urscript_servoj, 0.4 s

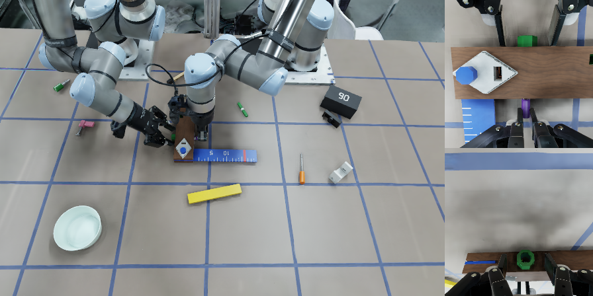R joints 80 -75 140 -146 -50 76, 389 -130 23, 0 67 -74, -100 0 0, 55. L joints -122 -114 -112 -44 90 59, 391 -24 24, 0 1 -100, -100 -1 0, 12. Camera 891 -2 803, -51 5 -86, 1 100 5
servoj([1.3922, -1.3158, 2.4471, -2.5553, -0.8698, 1.3336]) # right
rq_move(94) # right
servoj([-2.1266, -1.9956, -1.9619, -0.7624, 1.5753, 1.0229]) # left
rq_move(221) # left

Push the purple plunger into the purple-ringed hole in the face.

rq_move(93) # right
servoj([-2.1379, -2.0025, -1.9502, -0.7676, 1.5754, 1.0132]) # left
rq_move(255) # left
